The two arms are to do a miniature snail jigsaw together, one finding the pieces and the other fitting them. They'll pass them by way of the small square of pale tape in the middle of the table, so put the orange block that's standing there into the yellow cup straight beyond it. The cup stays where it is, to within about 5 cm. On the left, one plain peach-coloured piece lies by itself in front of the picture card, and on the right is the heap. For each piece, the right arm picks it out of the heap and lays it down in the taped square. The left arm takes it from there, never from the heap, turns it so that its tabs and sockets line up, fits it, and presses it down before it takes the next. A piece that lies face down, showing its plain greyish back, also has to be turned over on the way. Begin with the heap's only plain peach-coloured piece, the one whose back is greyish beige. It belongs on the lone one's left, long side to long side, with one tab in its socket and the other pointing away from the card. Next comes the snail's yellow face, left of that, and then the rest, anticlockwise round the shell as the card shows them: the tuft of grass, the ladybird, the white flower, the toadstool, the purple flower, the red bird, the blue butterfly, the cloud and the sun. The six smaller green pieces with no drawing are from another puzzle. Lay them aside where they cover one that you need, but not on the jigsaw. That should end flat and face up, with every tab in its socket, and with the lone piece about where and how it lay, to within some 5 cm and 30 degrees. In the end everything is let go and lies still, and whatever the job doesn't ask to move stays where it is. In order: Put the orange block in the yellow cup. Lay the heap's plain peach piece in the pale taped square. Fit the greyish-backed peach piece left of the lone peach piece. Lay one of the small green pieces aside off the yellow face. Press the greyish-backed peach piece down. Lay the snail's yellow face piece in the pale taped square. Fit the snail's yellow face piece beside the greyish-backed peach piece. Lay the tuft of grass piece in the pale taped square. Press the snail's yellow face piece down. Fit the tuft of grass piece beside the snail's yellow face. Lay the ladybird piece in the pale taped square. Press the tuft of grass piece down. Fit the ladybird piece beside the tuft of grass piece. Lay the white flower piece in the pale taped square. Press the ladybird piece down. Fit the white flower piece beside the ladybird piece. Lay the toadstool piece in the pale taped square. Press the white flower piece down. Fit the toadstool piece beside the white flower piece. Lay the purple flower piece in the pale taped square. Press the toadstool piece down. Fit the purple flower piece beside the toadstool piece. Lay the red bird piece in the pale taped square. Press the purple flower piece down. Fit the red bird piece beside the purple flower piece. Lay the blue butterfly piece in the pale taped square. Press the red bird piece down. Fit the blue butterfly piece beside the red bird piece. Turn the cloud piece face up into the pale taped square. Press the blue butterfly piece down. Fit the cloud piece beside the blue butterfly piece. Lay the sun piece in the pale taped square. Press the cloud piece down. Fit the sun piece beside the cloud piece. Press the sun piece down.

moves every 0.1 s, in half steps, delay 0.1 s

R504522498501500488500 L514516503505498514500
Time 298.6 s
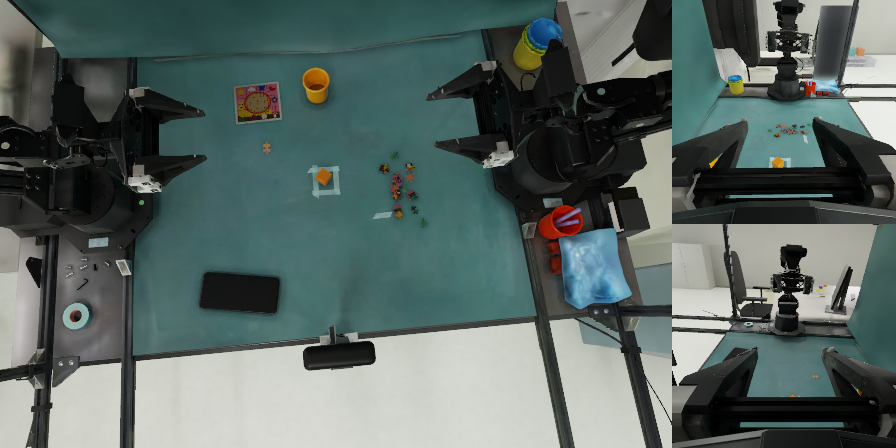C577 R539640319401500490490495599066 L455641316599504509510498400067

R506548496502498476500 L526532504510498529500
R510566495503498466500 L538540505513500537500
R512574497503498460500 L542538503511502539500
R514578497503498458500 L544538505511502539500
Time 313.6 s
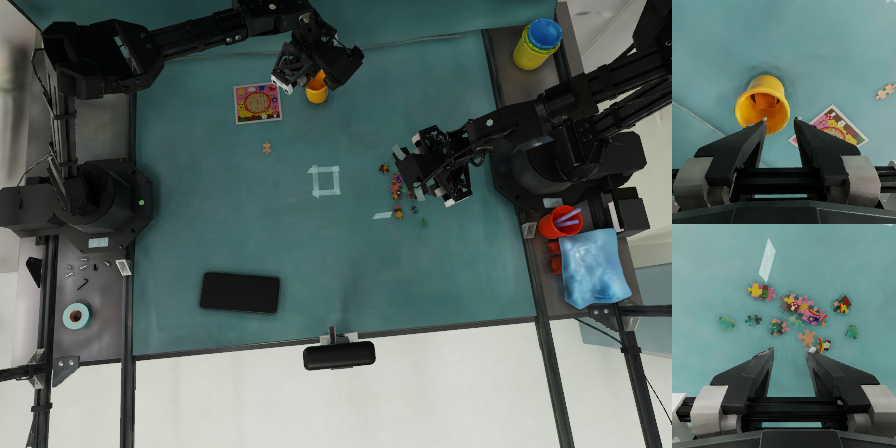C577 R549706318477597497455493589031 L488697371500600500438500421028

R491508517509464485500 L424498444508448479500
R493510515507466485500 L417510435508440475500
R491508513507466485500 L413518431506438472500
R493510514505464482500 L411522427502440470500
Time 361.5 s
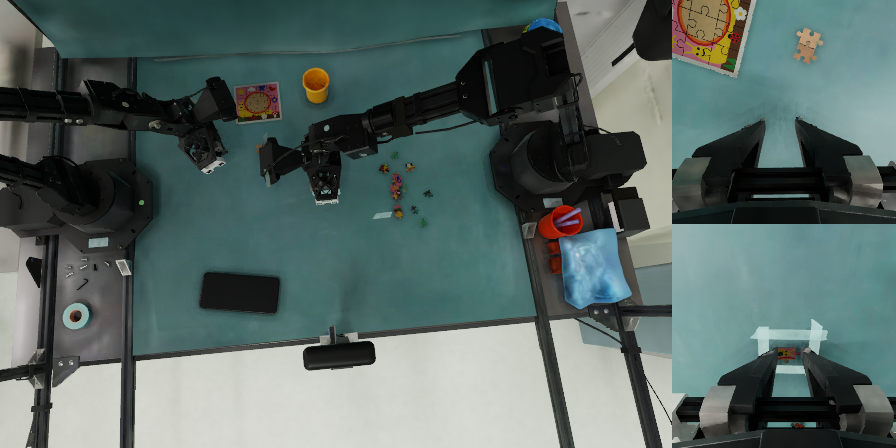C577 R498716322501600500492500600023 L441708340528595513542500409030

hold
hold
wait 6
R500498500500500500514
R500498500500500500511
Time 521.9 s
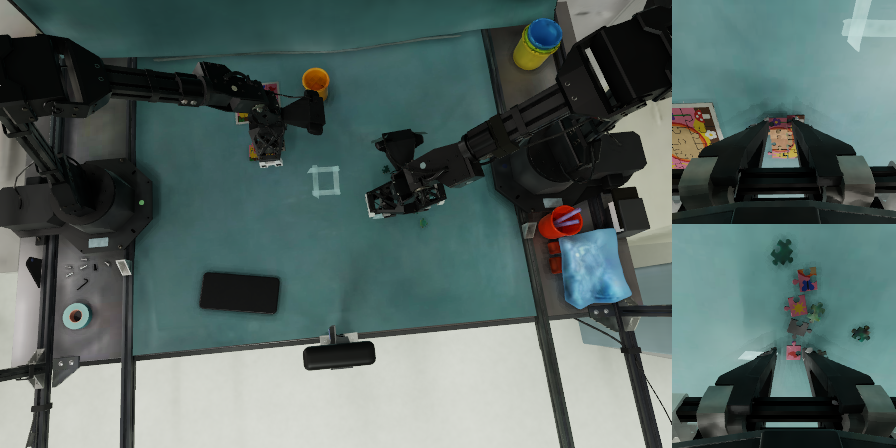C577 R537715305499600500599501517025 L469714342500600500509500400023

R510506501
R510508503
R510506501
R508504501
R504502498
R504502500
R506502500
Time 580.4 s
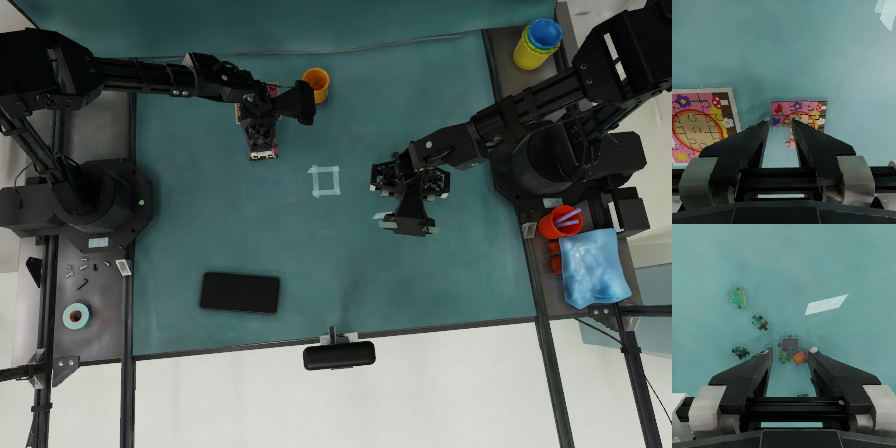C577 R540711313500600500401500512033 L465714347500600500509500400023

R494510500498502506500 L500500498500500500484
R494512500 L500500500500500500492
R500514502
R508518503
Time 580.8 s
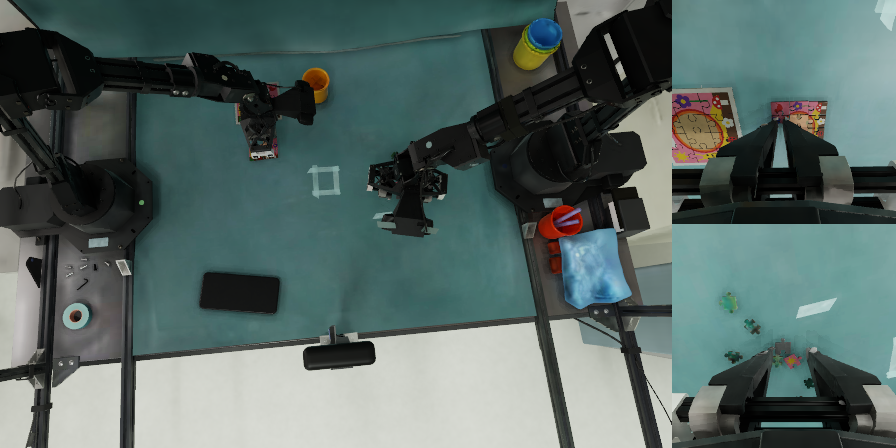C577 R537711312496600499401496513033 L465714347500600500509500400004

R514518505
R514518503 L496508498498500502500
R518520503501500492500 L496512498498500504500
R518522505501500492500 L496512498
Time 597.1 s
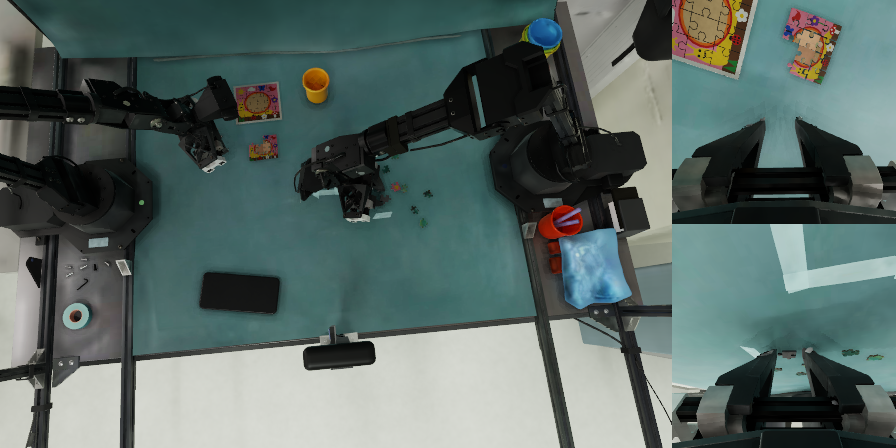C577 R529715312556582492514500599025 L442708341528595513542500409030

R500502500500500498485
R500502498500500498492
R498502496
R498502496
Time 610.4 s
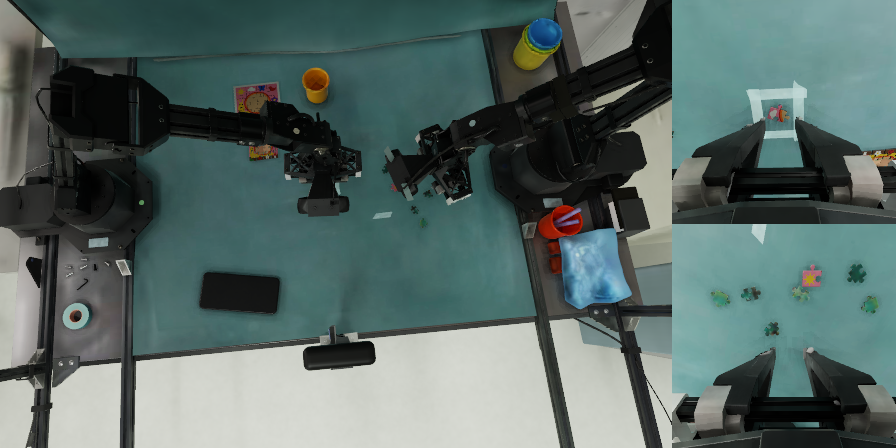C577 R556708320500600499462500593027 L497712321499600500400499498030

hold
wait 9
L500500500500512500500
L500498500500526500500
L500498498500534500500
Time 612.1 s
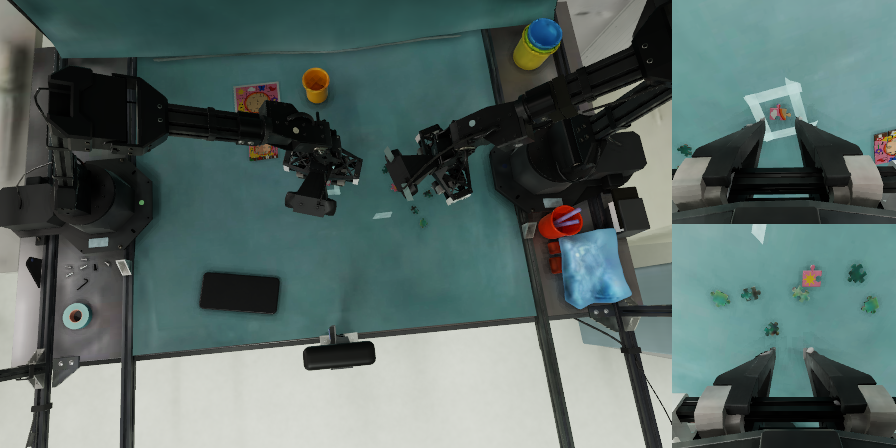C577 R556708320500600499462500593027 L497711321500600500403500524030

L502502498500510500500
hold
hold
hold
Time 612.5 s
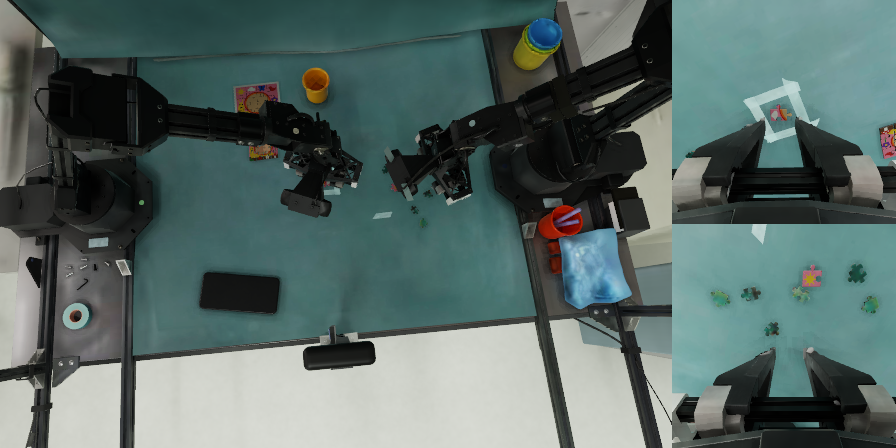C577 R556708320500600500462500593027 L498711321500600500405500531030

hold
L502508500500500498500
L504516498500502496500
L502516498
L496518498
L492518497498500504500
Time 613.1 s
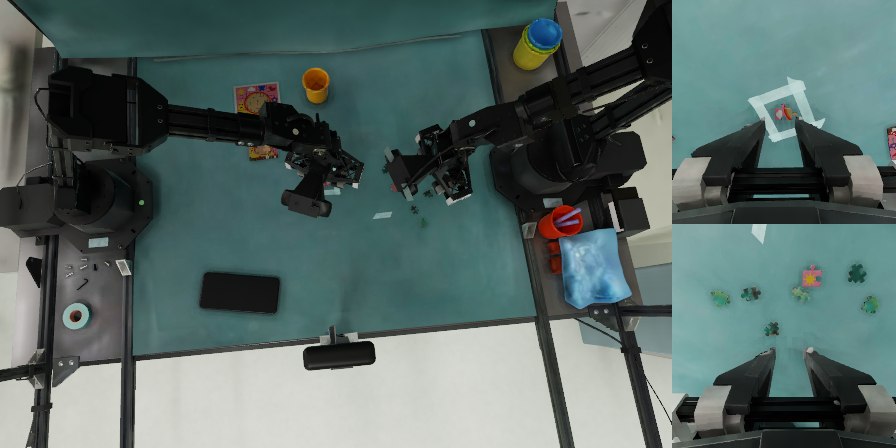C577 R556708320500600500462500593027 L499712321503600501405503532030

L492518497
L490520497500500506500
L488524499500498506500
L490526499499500508500
L488530499499500508500
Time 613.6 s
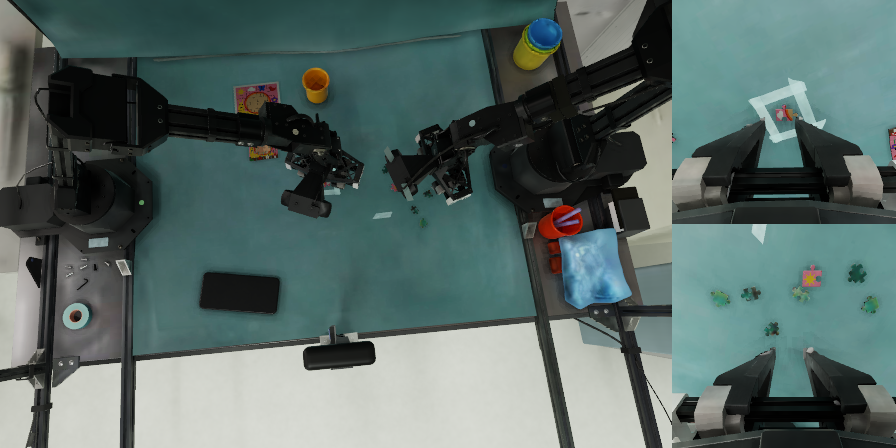C577 R556708320500600499462500593027 L499712321503600500405503532030

L490528501500498506500
L492522499
L492522499
L490522499500500506500
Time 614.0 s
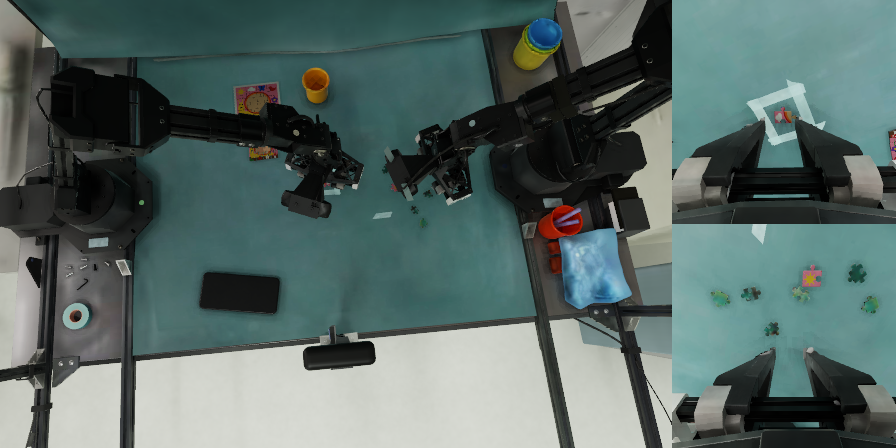C577 R556708320500600500462500593027 L499713321503600500405502532030

L490522499500500506500
L488524499500498506500
L492516499
L496510500
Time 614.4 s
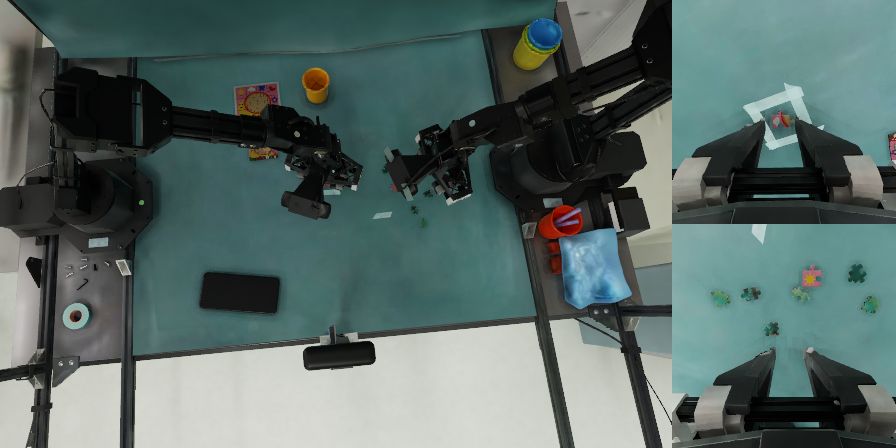C577 R556708320500600500462500593027 L498714321501600500405501532030

L496506502
hold
hold
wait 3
L498502500500500502488
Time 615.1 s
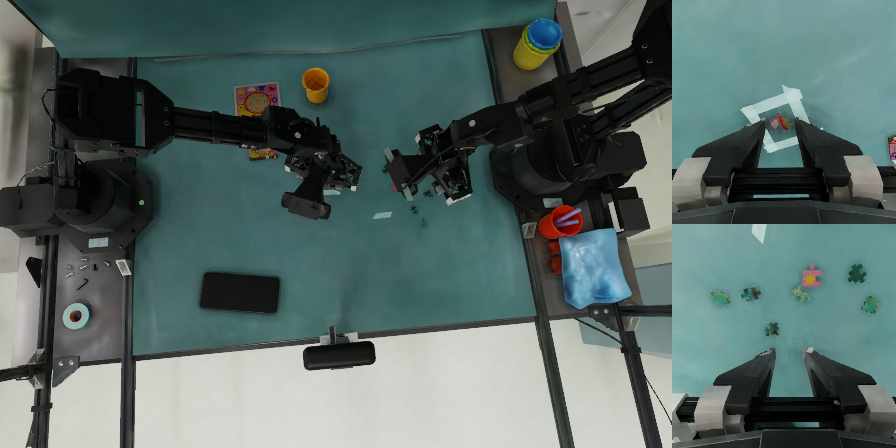C577 R556708320500600499462500593027 L498715321500600500405500532030

L498502502500500502488
L500502500500500500492
hold
hold
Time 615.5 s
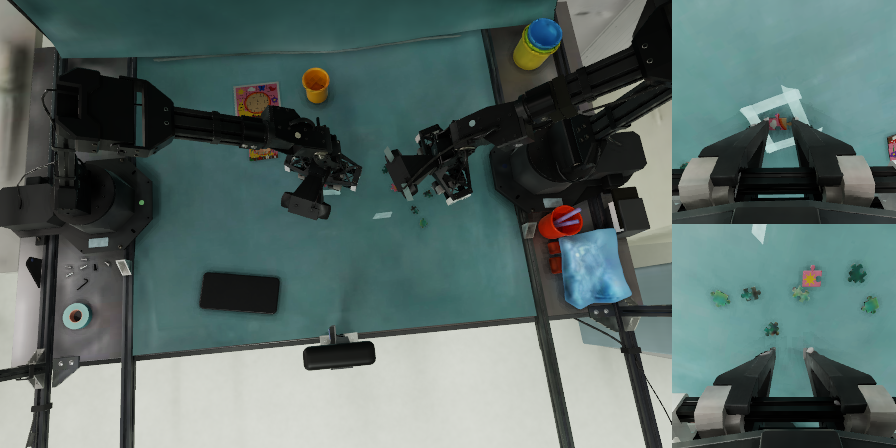C577 R556708320500600500462500593027 L497715321500600500405500532023

hold
L502494500500500498506
L506484500
L508478501500500494500
L512468503501500492500
L506464504501496492500
L502460506500494494500
L489464513500476494500
L478470520500460496500
L464474531500440496500
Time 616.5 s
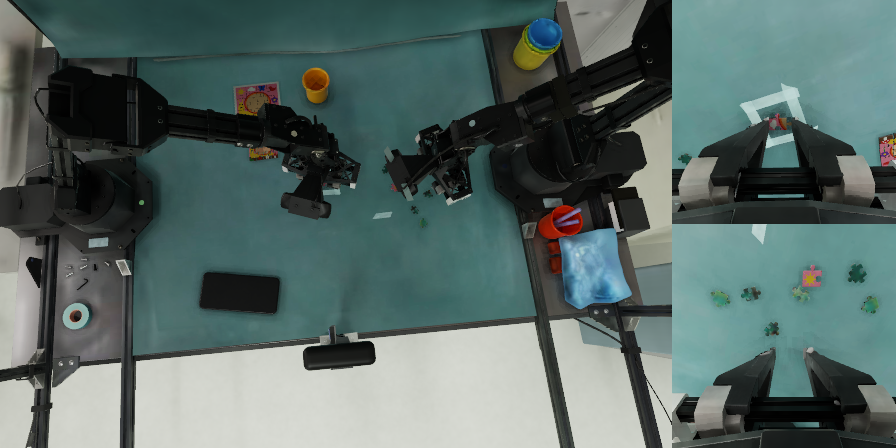C577 R556708320500600500462500593027 L496713321501600500403501524023

L454474545500426496500
L448478550500418496500
L446478552500416496500
L446480548500416496500
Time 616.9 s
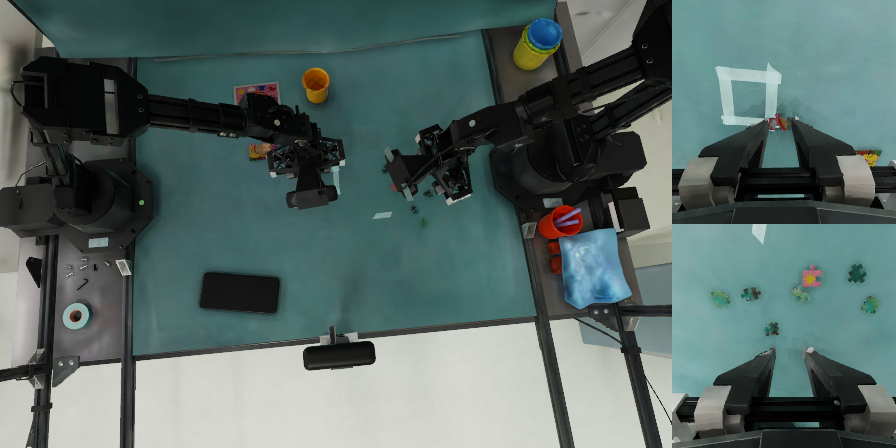C577 R556708320500600499462500593027 L487712327500600500404500471023

L446480548500414496500
L446482548500414496500
L446484546500414498500
L446484548500414496500
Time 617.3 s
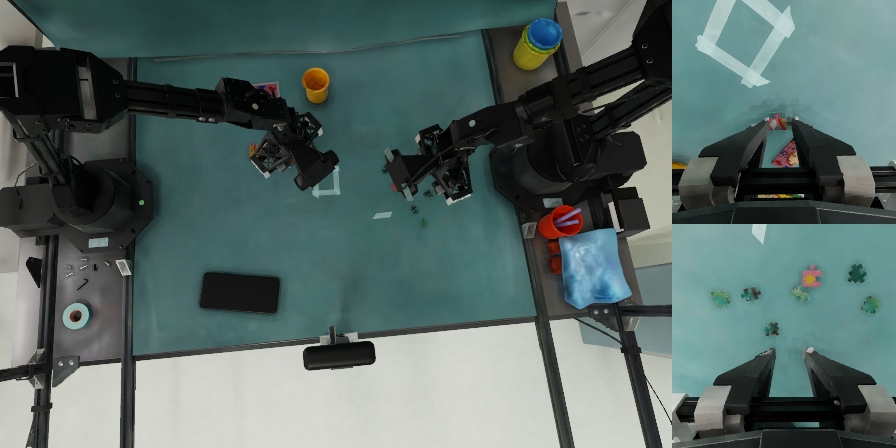C577 R556708320500600499462500593027 L477712334499600500433499426023

L447484544500416496500
L447486544500418498500
L449488542500420498500
L457492537502432498500
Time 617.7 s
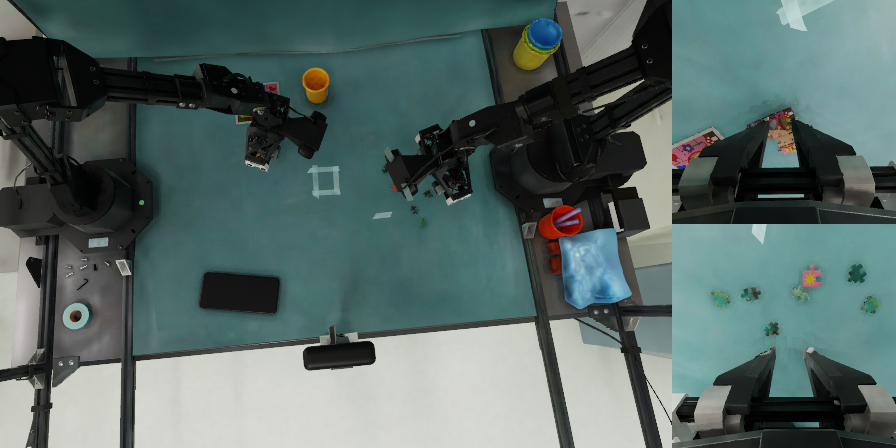C577 R556708320500600499462500593027 L469711340499600499473499404023

L466492531502444498500
L470496528502462496500
L470502528502476496500
L480508521502488496500
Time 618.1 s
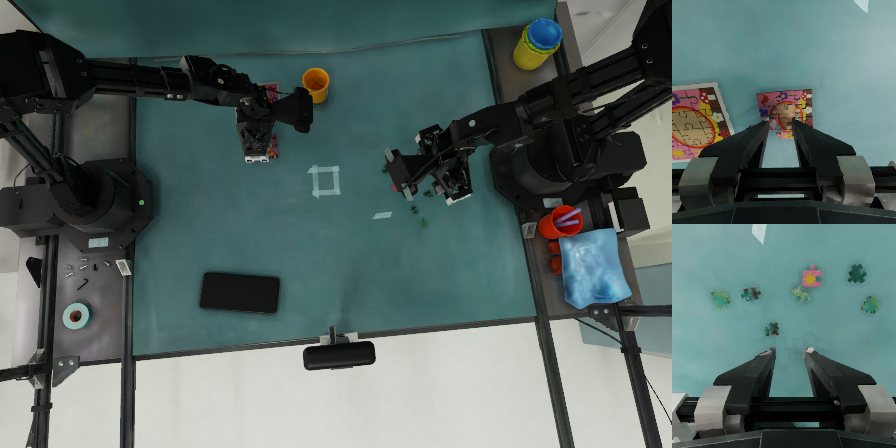C577 R556708320500600499462500593027 L462712344498600499504499400023

L491508515502492496500
L497502510
L498500506
L496500506
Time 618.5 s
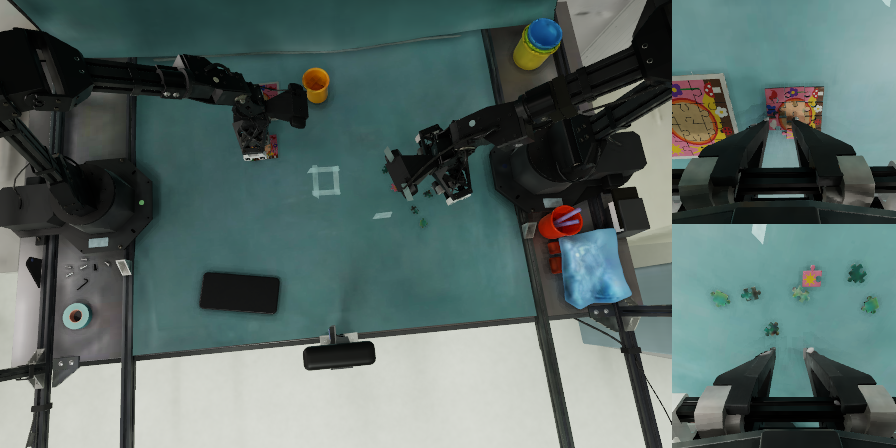C577 R556708320500600499462500593027 L461714346500600500507500400023

L496500506
L497498508
L496498506
L498498506
L498498504
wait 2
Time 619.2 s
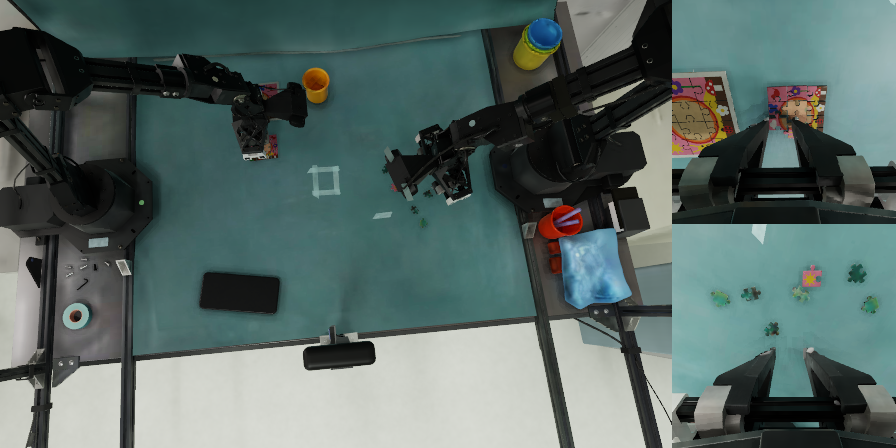C577 R556708320500600499462500593027 L461714346500600500508500400023

L502496502
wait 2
R476502498 L500500498
R452504496 L500500496
R424504494 L502498496
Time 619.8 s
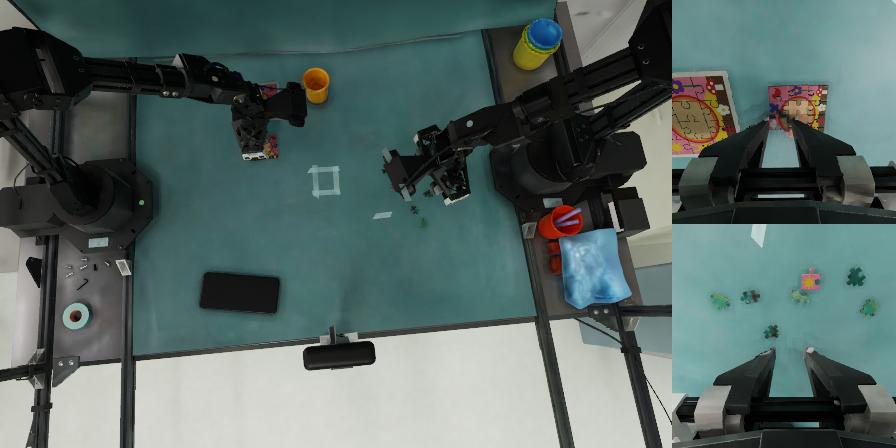C577 R553709319500600500462500593027 L460714347500600500509500400023

R406504491
R416504494
R432504495
R458508499
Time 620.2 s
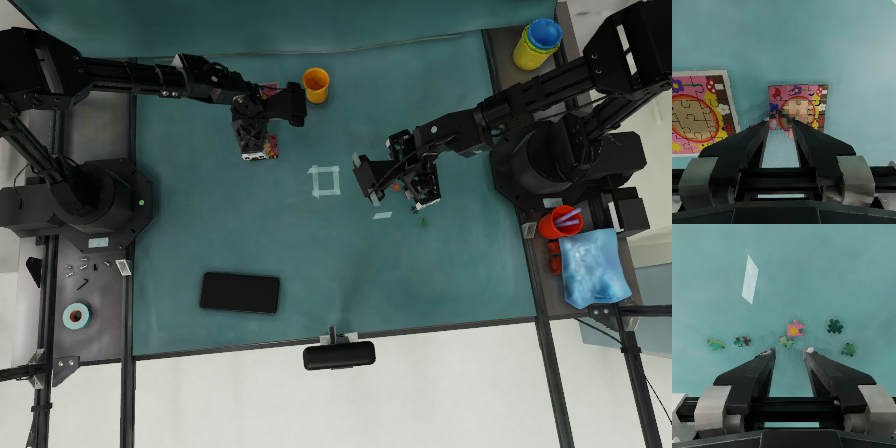C577 R539710318500600500462501592027 L460714347500600500509500400023

R476512502
R488508503
R490502501
R492496501
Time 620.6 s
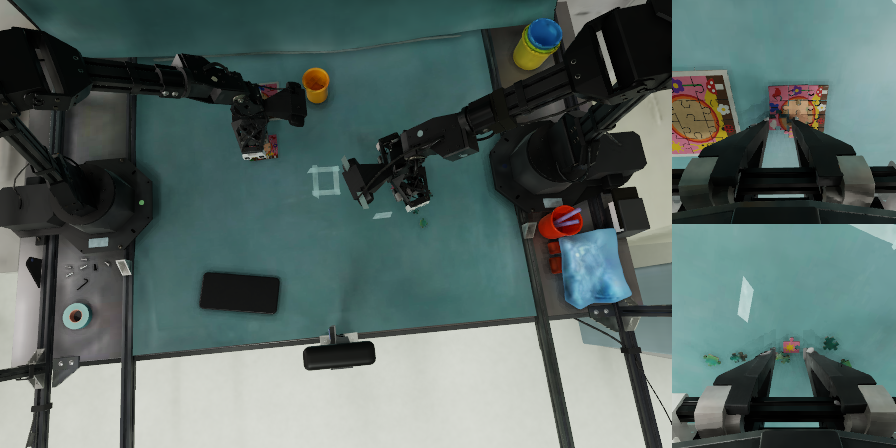C577 R537712317501600500462501592027 L460714347500600500509500400023

R494496504
R494496502
R496496504
R496496504
R496498504
R496496502
hold
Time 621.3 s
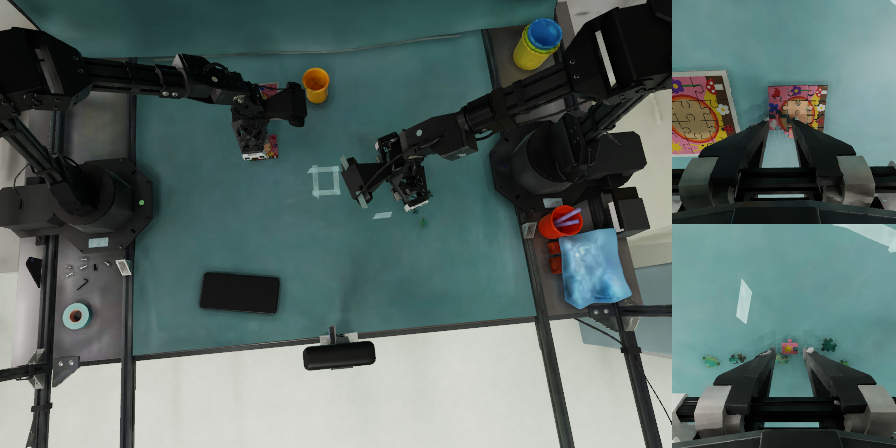C577 R536712318500600500462500592027 L460714347500600500509500400023

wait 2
R498506502500500504500
R498512504499500508500 L502502500
R504514502
R512514501500500498500
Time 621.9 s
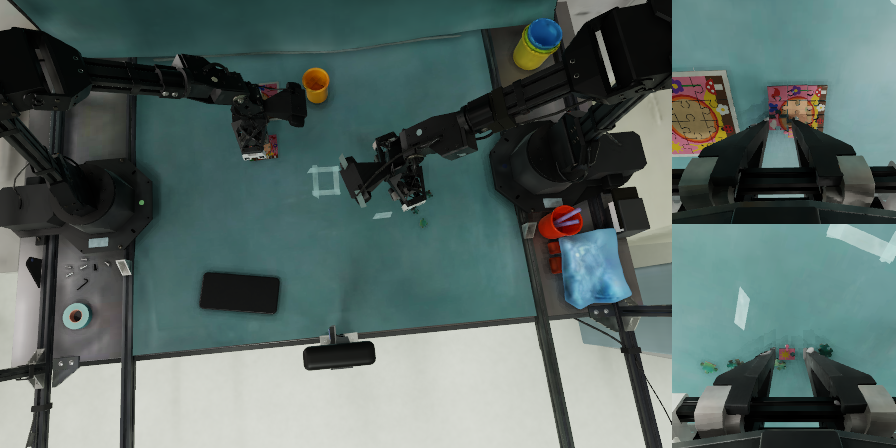C577 R534712318496600499462499592027 L460714346500600500509500400023

R516514501500500494500
R518518501501500492500
R518518501501500492500
R520518502501500492500
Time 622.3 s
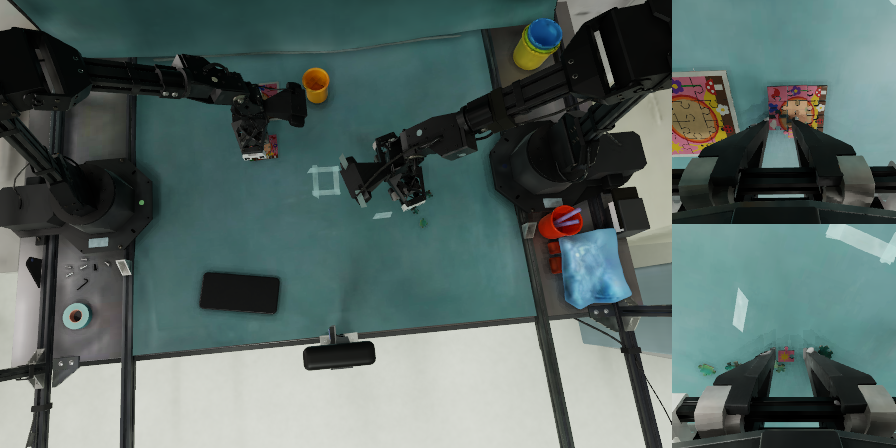C577 R534713318496600499462499592027 L460714346500600500509500400023

R518518501501500492500
R520520502501500490500
R518516501501500492500
R516514501
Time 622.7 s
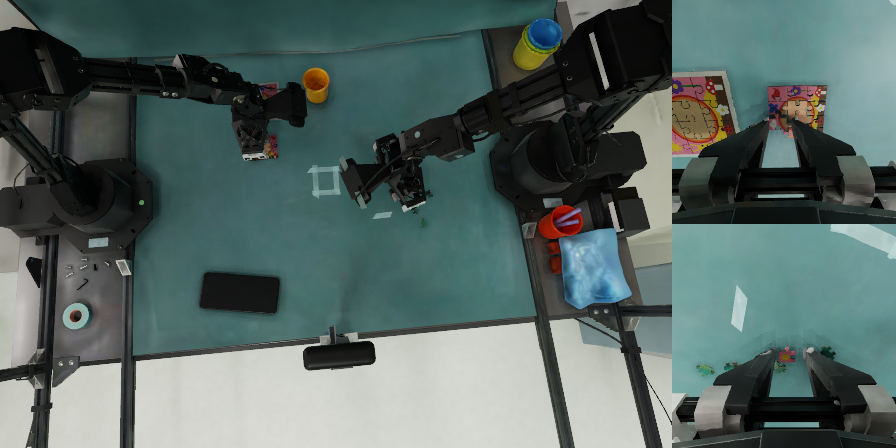C577 R535714318498600499462500592027 L461714346500600500509500400023

R514512501
R514510501
R514510501
R514510501
R512508501
R510506501
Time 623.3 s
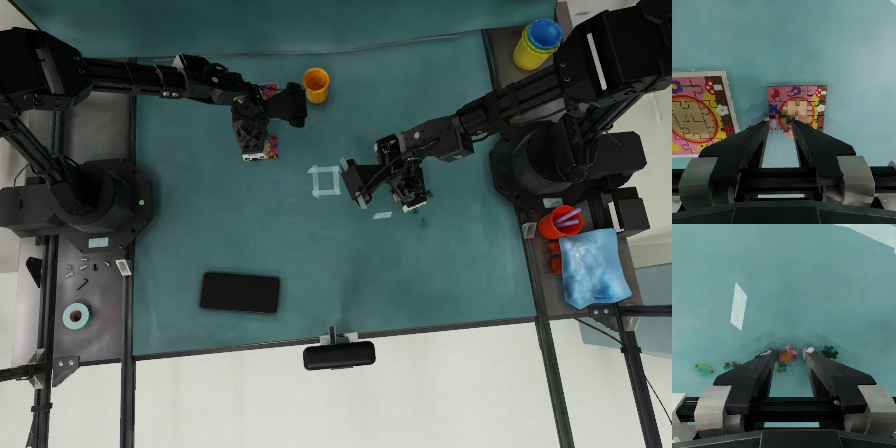C577 R536715318500600500462500592028 L460714346500600500509500400023

R506502500
hold
R504502500
hold
hold
R504502500
R504502500
R504502500
R504502500
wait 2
R504502500500500500486
R504502500500500500486
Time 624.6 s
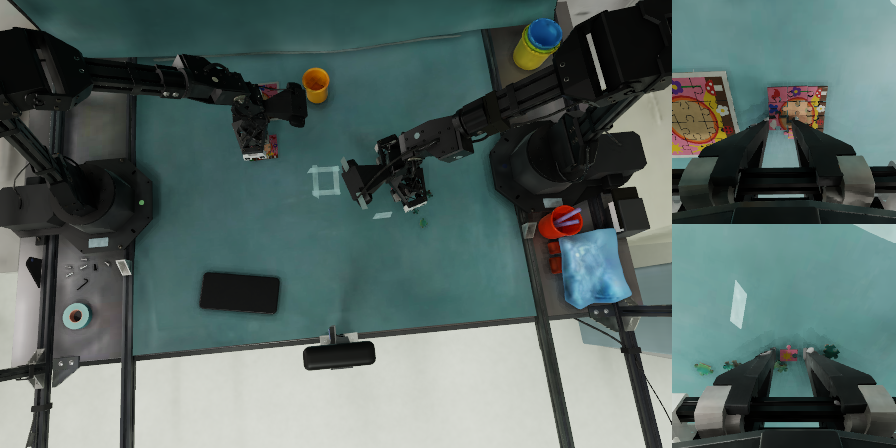C577 R536716318500600499462500592025 L461714346500600500509500400023

R504502500500500498492
hold
hold
R504502500
R498494500500500502500 L498500500500500502514
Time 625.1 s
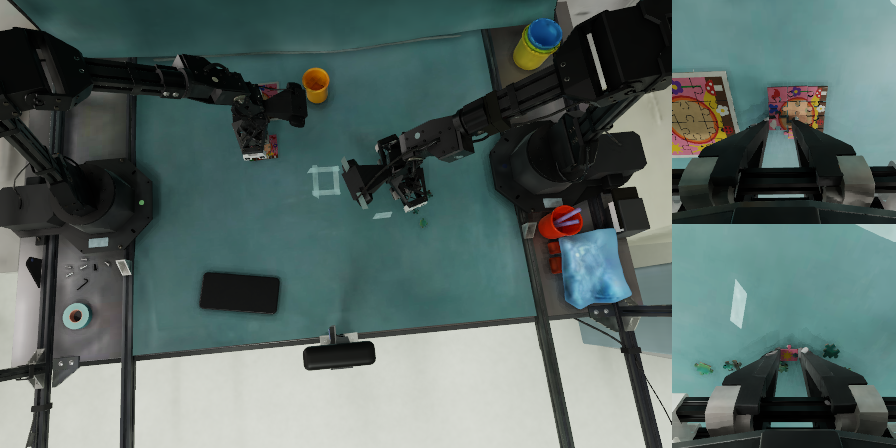C577 R537716318500600499462500592017 L461714346500600500509500400023

R492486499500500506500 L500498500500500500505
R490478499499500508500
R484470499499500512500
R492460499499500512500
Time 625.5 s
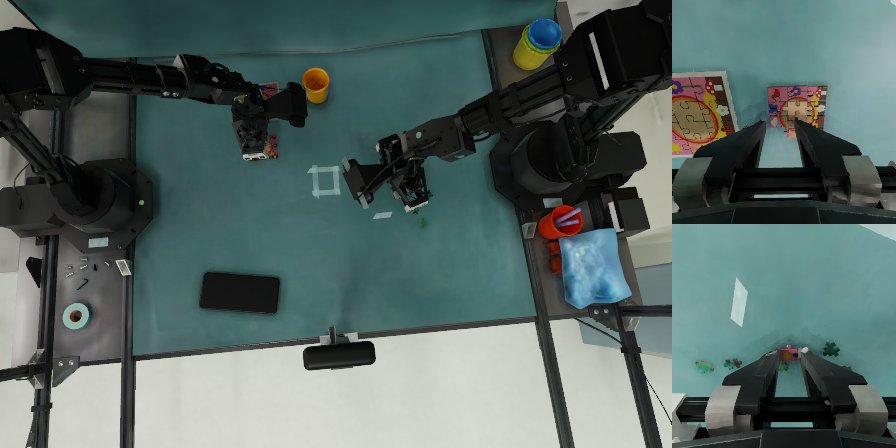C577 R537715318499600499462500592017 L461714346500600500509500400029

R504458500499500508500
R502468500
R496480500
R492488499
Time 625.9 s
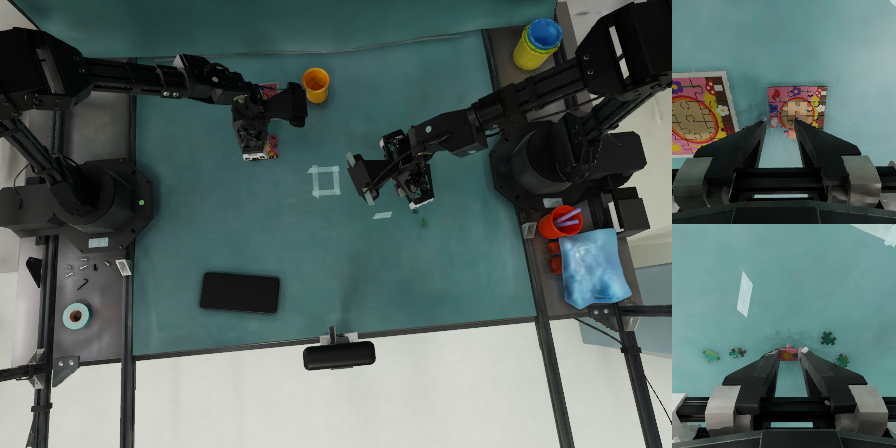C577 R538711318497600499462500592017 L461714346500600500509500400028

R492488499
R492488499
R492488499
R492490499
R492494499
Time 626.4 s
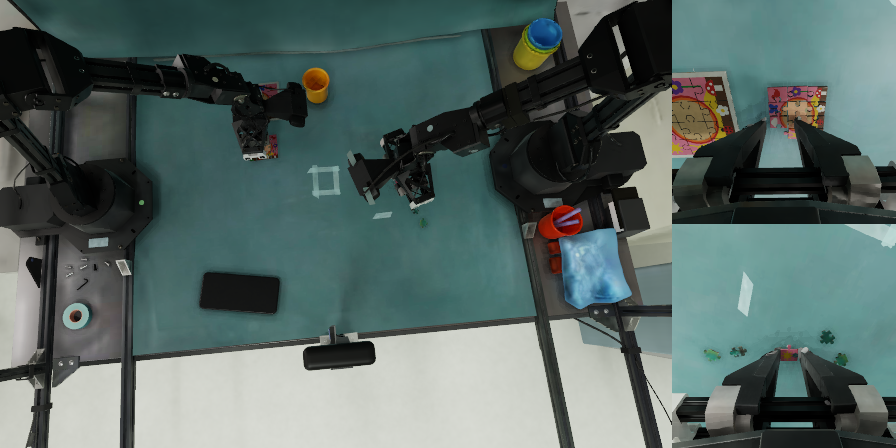C577 R538710318496600499462499592017 L461714346500600500509500400028

R494496500
R494496498
R496496500
R496498500
R496498500
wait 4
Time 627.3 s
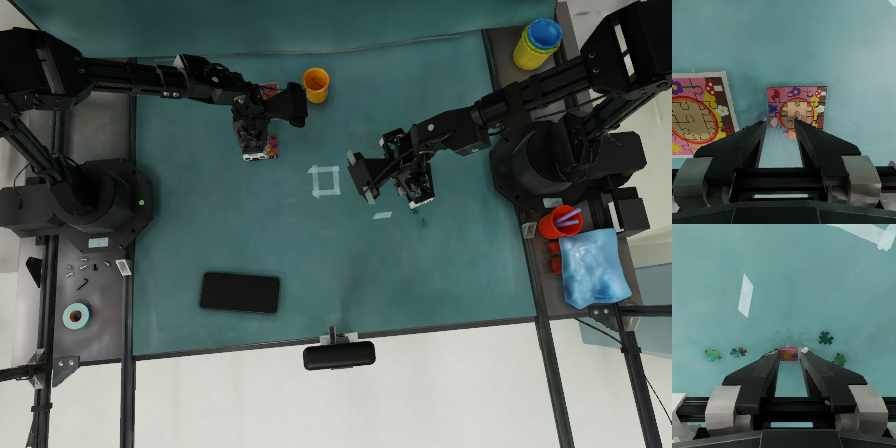C577 R537709318495600499462499592017 L461714346500600500509500400028

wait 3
R490502501500482498500 L498500500500500500478
R476502502502466500500 L500498500500500500478
R464506503504446498500 L500498500500500500490
R456504505504434498500
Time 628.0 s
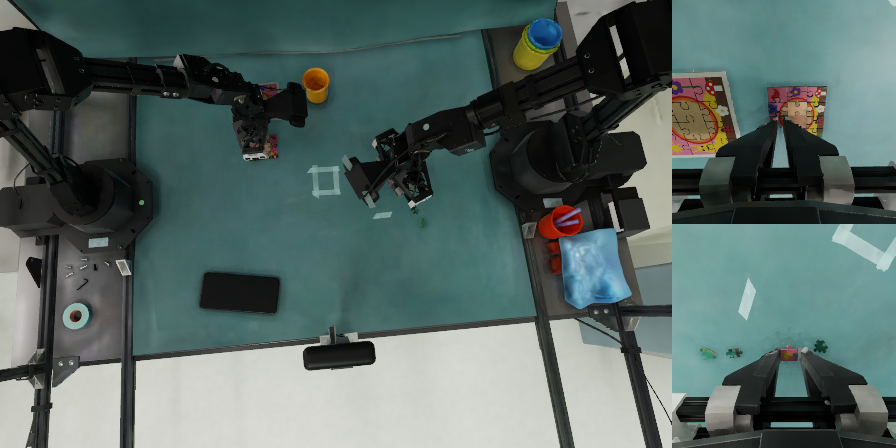C577 R534709318494600499448498586017 L461714346500600500509500400004

R449506506504424496500
R447506508504420496500
R445506508504418496500 L498504502500500502500
R445504506504418496500 L494512498498500504500
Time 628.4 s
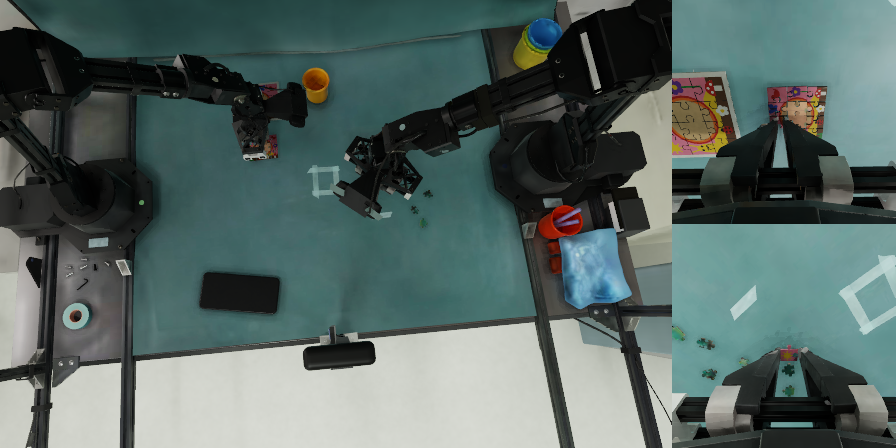C577 R525709319495600499414496551017 L461714346500600500509500400004

R443504506502418498500 L494512498
R445504506502418496500 L496512498
R445504508502420496500 L494512498
R445504506502418498500 L494512500
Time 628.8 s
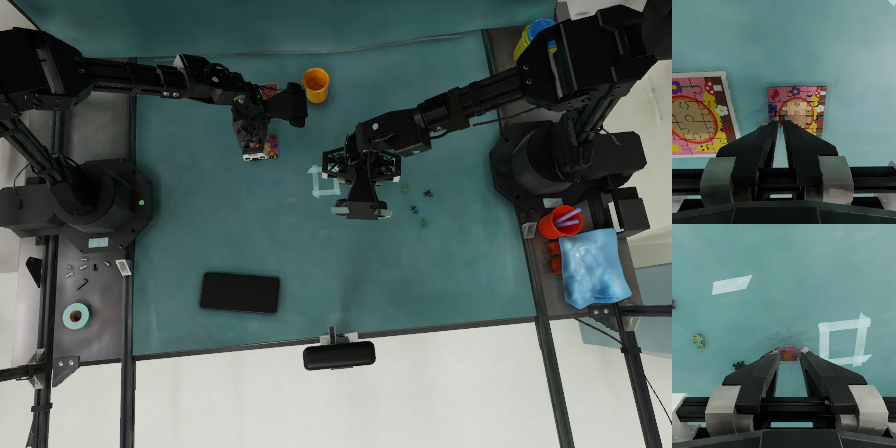C577 R514709320496600500400496498017 L461714346500600500509500400004

R445504506502420498500 L494510500
R447502506502422498500 L496510500
R456502505502434496500 L496510500
R463504505502444496500 L496506500
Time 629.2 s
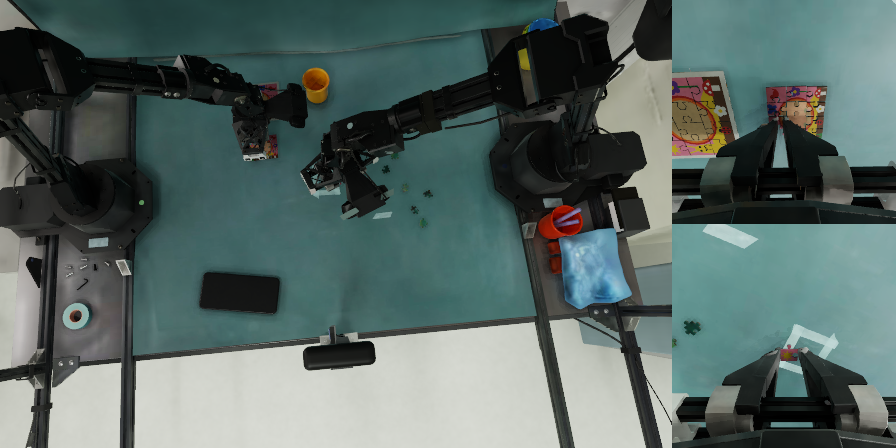C577 R504710321497600500414497449017 L460715346500600499509499400004

R470506504500462498500 L496506498
R474508504500474498500 L498506500
R484510505500488498500 L498504502
R492514501 L496506498
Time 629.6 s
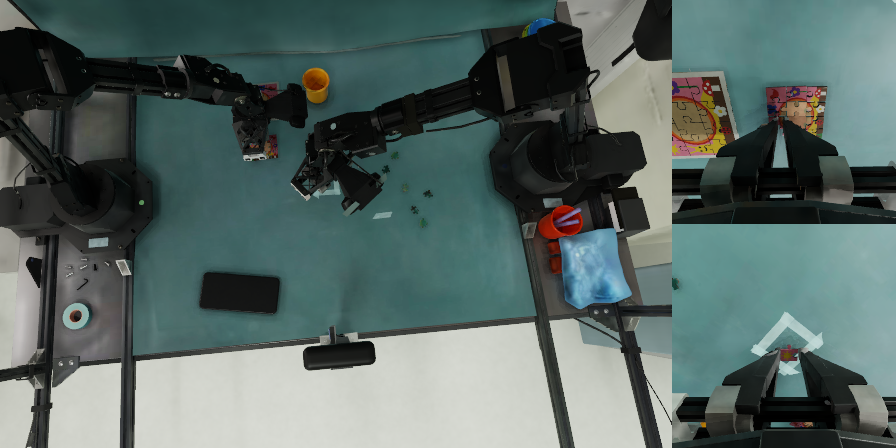C577 R498711321497600500428498431017 L460715346499600499509499400004

R500512500 L498504500
R502508502 L498506498
R502506500 L498506498
R504506500500498498500 L496506500
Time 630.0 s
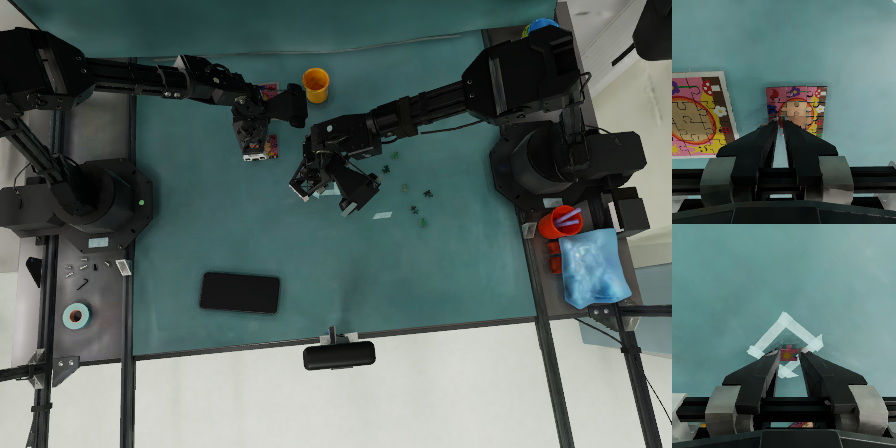C577 R497713322498600500429499430017 L460715346499600499509499400004

R506508500 L498504500
R508508501500498496500 L496506498
R508508501 L498504500
R508508503 L498504500
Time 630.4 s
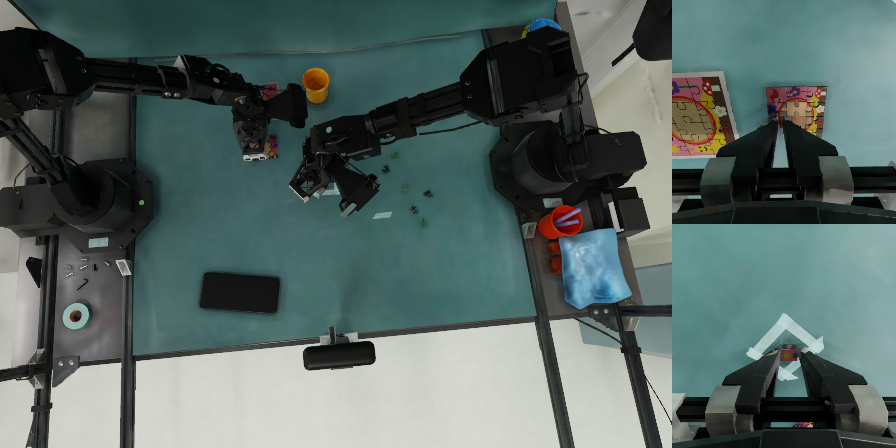C577 R497714322498600500429499430017 L460715346499600499509499400004

R506506500 L498504498
R506504500 L498506498
R508502501 L498504500
R508502501 L496506500
R508502501 L498506498
R508502501 L496506498
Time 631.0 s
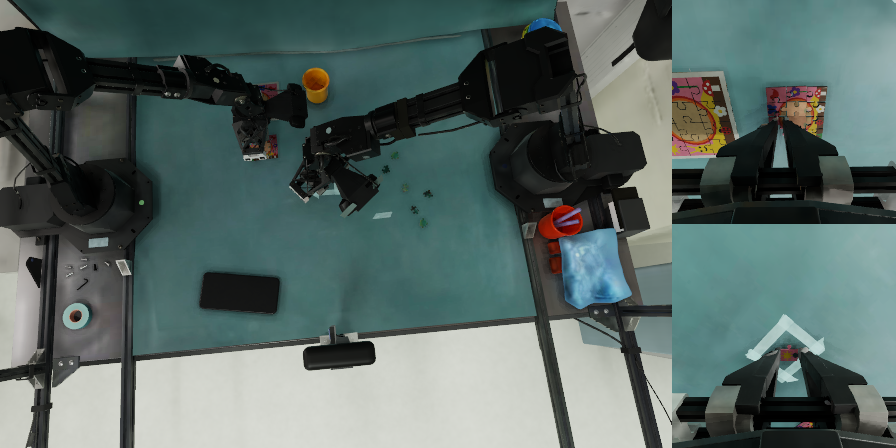C577 R497715322498600500429499430017 L460715346499600499509499400004

R506502500 L498506500
R506502500 L496506500
L498506498
L496506498
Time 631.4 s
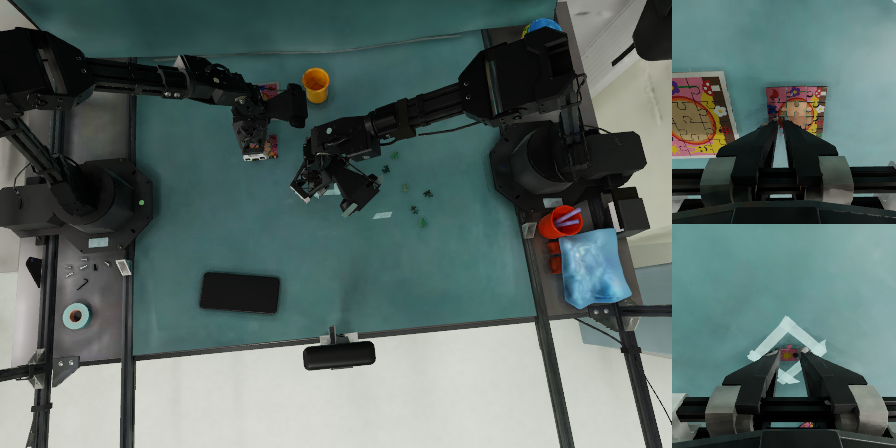C577 R498715322499600500429500429017 L460715346499600499509499400004

L496506498
L498504500
L496506500
R498496500 L498506500
L498506500
L496506498
L498504500
L498506498
R500498500500500498507 L498506500
R498498500500500498507 L498506500
R496498500500500500505 L498506498
